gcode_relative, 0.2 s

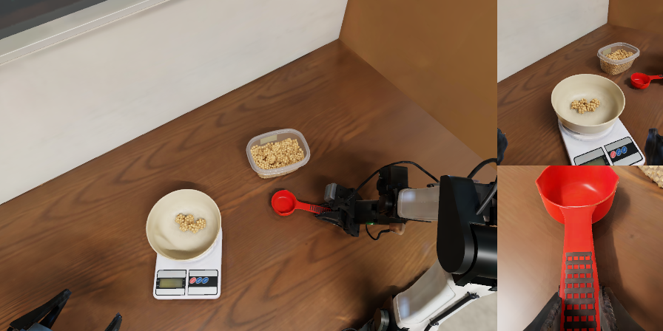R 283 -322 22, 61 53 -59, 66 -75 1, 19. L 311 173 262, 55 -80 -24, -82 -57 0, 88. Camera 146 -7 792, 40 -27 -88, -55 -84 0

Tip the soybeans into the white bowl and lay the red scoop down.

T1 G91 G1 X0.5 Y-0.2 Z-2.1 A-0.1 B-0.3 C-0.2 S0.0
T2 G91 G1 X0.0 Y0.0 Z0.0 A0.0 B0.0 C0.0 S88.1
